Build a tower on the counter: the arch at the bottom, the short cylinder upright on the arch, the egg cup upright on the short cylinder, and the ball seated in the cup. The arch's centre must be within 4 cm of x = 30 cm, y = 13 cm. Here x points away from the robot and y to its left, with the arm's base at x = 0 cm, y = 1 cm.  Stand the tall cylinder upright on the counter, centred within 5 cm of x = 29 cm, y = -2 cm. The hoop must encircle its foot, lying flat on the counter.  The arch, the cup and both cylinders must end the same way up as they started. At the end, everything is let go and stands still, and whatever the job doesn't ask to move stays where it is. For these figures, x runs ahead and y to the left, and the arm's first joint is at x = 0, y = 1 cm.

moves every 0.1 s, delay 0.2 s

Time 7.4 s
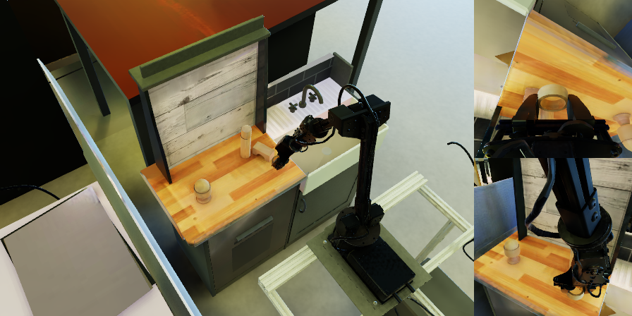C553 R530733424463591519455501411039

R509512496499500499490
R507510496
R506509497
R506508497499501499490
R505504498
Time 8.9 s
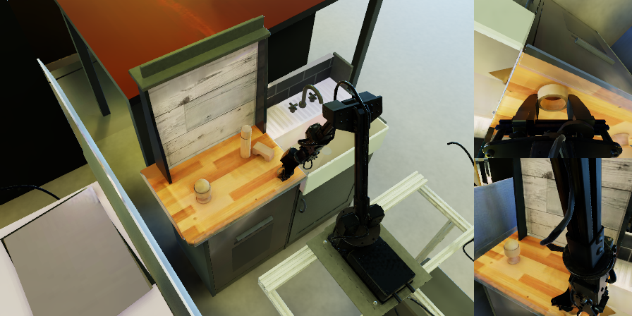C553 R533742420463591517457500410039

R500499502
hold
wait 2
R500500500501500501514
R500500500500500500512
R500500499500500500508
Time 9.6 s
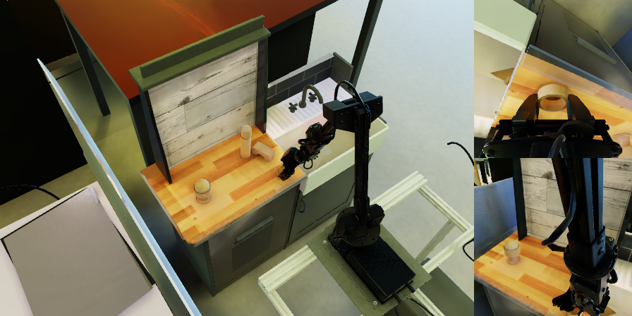C553 R534742421463591518457500410040

hold
hold
hold
R497490500
R494479502500498501500
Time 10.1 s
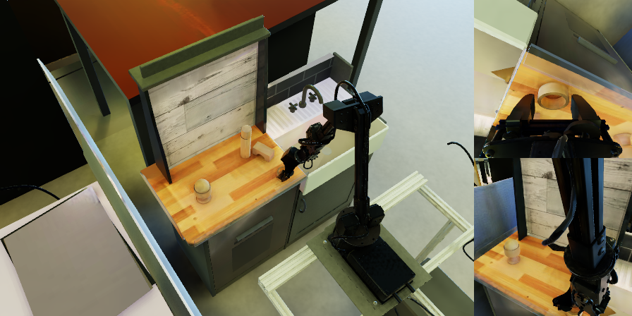C553 R534742421463591518457501410049

R491477508498499496500
R488477515496503491500
R485484518495502488500
R482490516493500487500
R482494514493500488500
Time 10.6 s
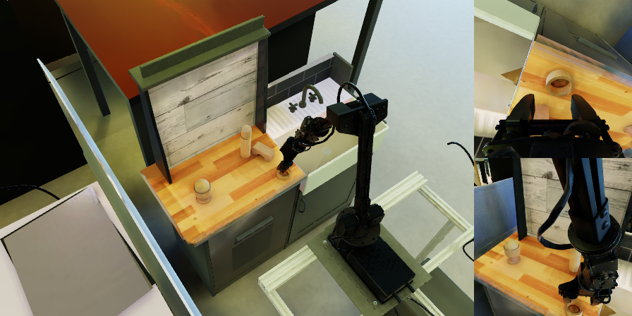C553 R534735425474596513449498414049

R485498511495501490500
R488501508495501492500
R491501504496499495500
R494503503497499496500
R495505502497500495500
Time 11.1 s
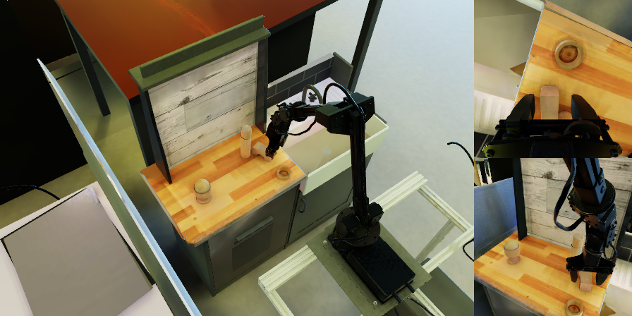C553 R527731433489599506445499417049

R495505503497501495500
R494506502497500495500
R495505503497500495500
R494505503497500495500
R496505501497500497500
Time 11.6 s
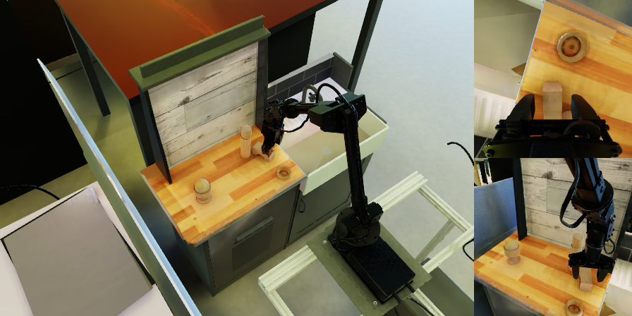C553 R526733435496600503443500418049

R497504498
R499502497
R499501497
R498500497
R499501498
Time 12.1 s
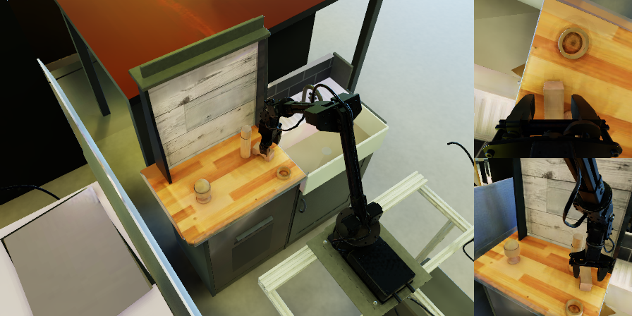C553 R525734436499600500442500419049

hold
hold
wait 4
R500505501501500500500
R499510502
R499513502
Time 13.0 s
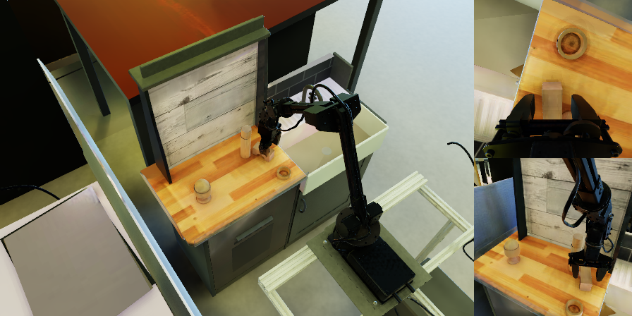C553 R524734436499600499442499418049

R500512502
R500509502
R500508501
R500508501
R500508501
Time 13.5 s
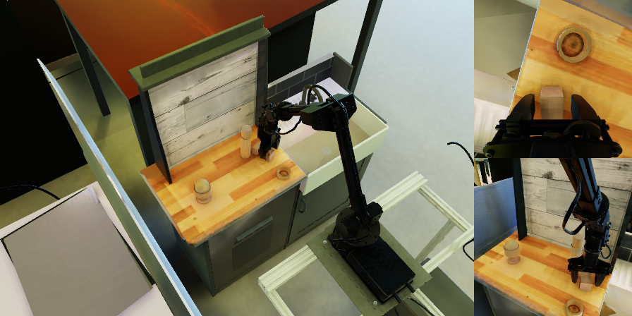C553 R524739436500600499442499418049

R500507501
R500504501
hold
hold
hold
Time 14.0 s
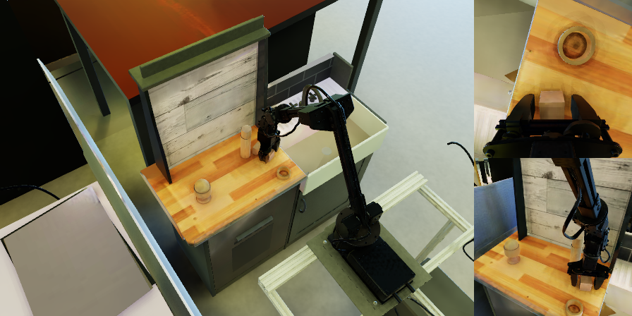C553 R524742436500600498442499418049

hold
hold
hold
R500500500501500500469
R500500500501500500469
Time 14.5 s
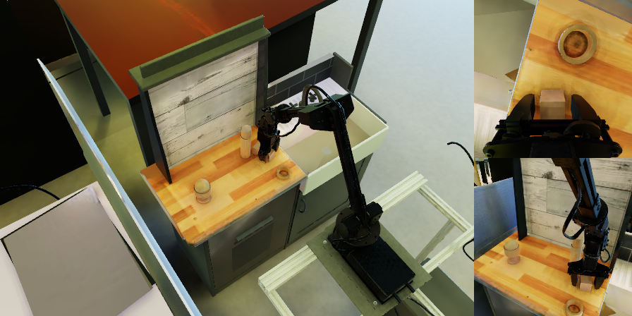C553 R524742436500600499442499418049

R500500499500499500481
R499500500500500500491
R500500500500500500491
R500500499499500500491
R500489500
R500478500500500500490
R500472492501502500490
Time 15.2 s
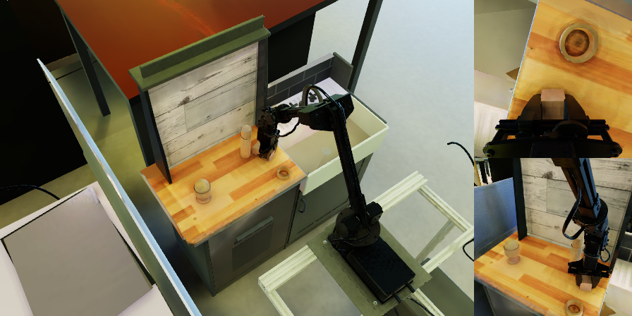C553 R524742436500600500443500418029

R501469485501505501490
R501476473501506501490
R500485466501507501490
R499490474501504501490
R494494474502503501490
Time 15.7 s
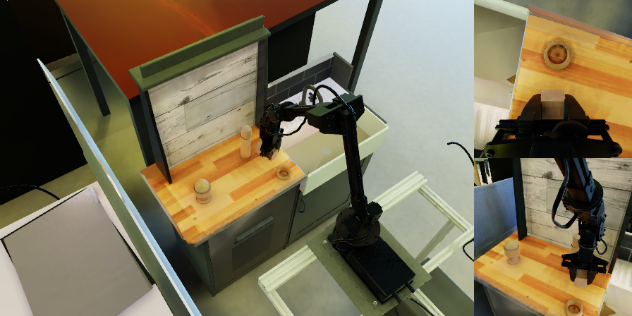C553 R526733428501600499436499423029

R492497469502506502490
R492497469501504501490
R484496472501504501490
R477497473501505501490
R477498475500503501490
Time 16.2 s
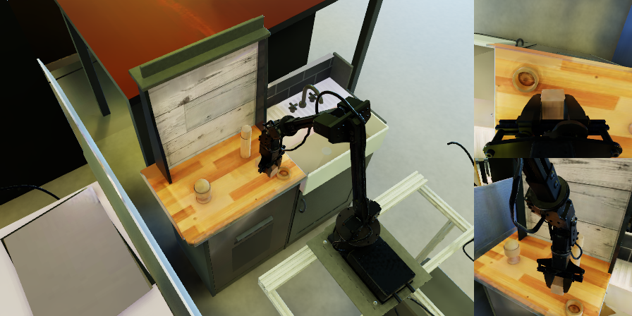C553 R524732414501600499428500431029

R474500478500502501490
R471502480500504500490
R471504481500503500490
R477509486500502500490
R484514490500502500490
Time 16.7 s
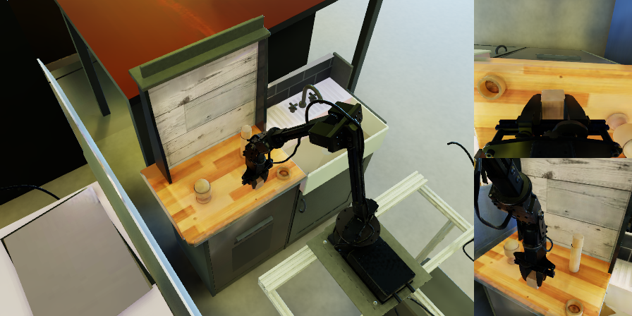C553 R513732404500600500421500439029

R489514493
R490511495500501500490
R492508496500502501490
R493507497
R494506498500502500490
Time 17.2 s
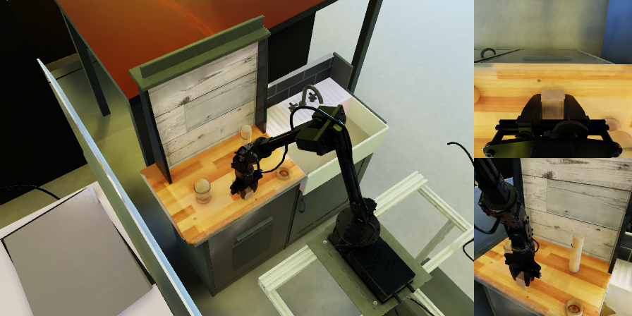C553 R507737400501600500418501442029

R495504499
R497505500
R498506501
R498506501
R499503500
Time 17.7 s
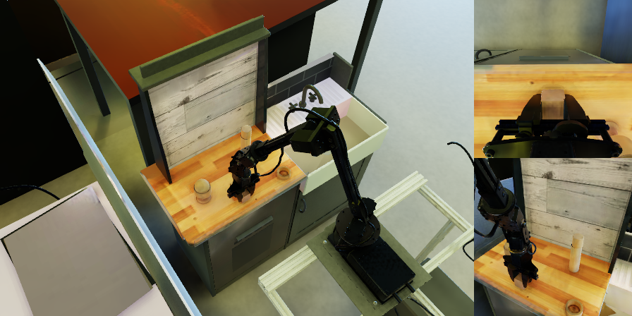C553 R505740399501600500417501444029

hold
hold
R498500501
R498500501
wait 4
R499500500500500501522
R499499500500500501522
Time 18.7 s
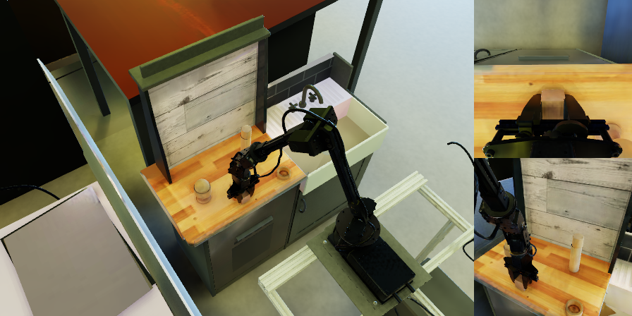C553 R505741399501600500417501444029

R501500500500500500515
hold
hold
hold
hold
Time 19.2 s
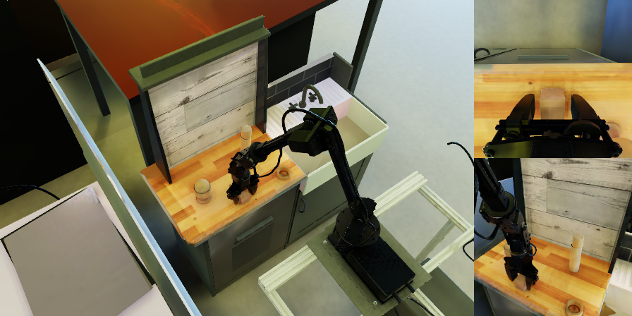C553 R505741399500600500417500444049

R500489500
R500478499
R501469504
R501462509
R501459518
R501456525
R503462536
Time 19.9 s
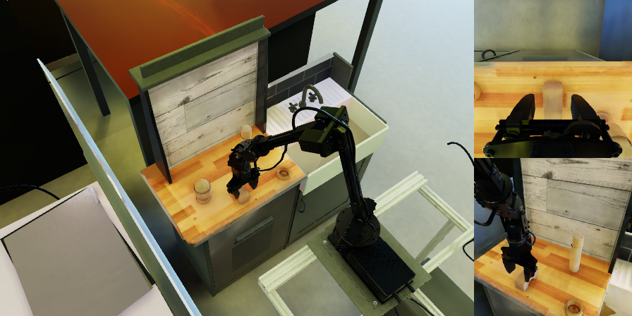C553 R505731399502600499418501443049

R506468541500502500500
R507475541
R507480541501503500500
R507485533
R509490532
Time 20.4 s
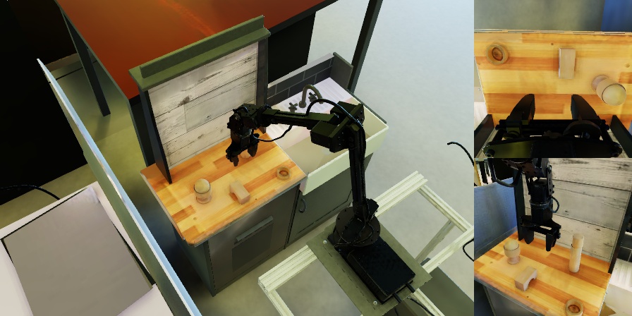C553 R504714415499600500419499442049

R508491532
R508493530
R508496522
R507502518
R506505516
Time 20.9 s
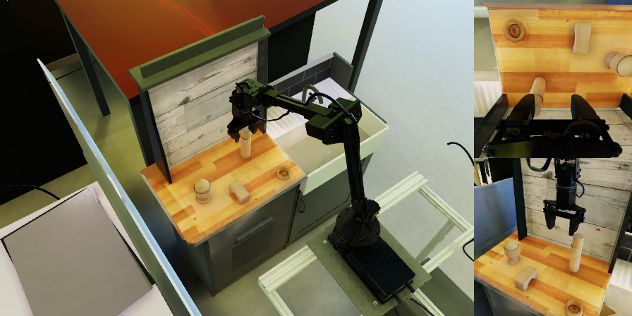C553 R505708428498600500418499443049

R506506514
R506505512
R505505511
R506504510
R506504509
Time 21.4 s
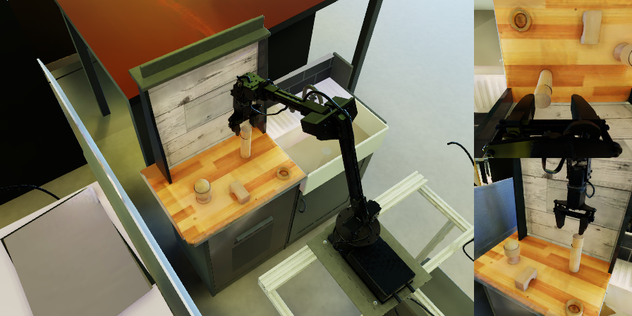C553 R506709434498600500418499443049

R505504510
R505504508
R505503505
R505502503
R505501502
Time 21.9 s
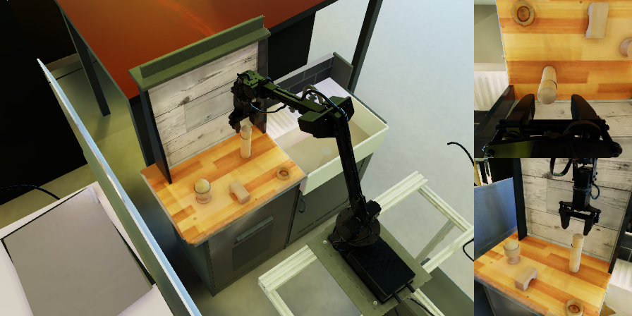C553 R506711437498600500418499443049

R504500502
R504501502
R503500502
hold
hold
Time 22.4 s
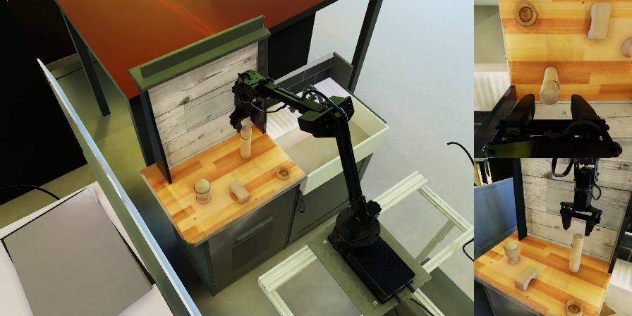C553 R507711438499600500418499443049

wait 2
R500508500
R499513501
R500512500
R500511501
R500511500
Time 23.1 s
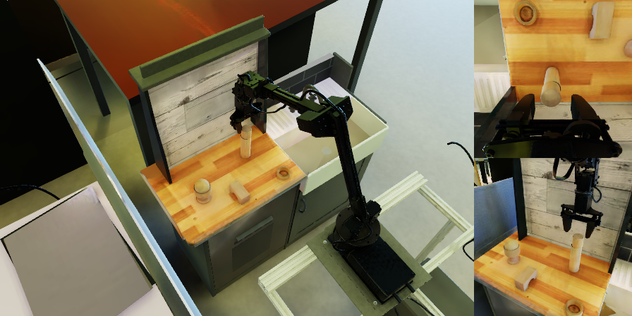C553 R507713438500600500418500443049

R501512499
R501508499
R500507500
R500508500
R501510500
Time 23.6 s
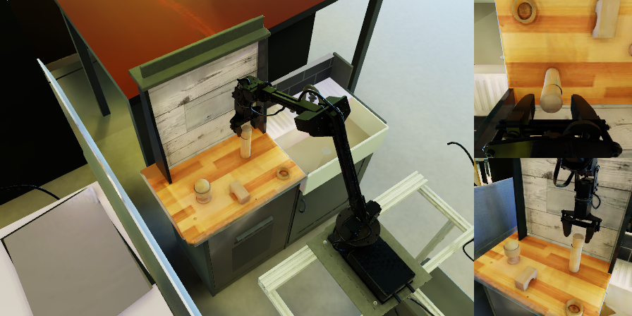C553 R507716439500600500418500443049

R501510499
R500506499
R501504499
R500503500
R500502499
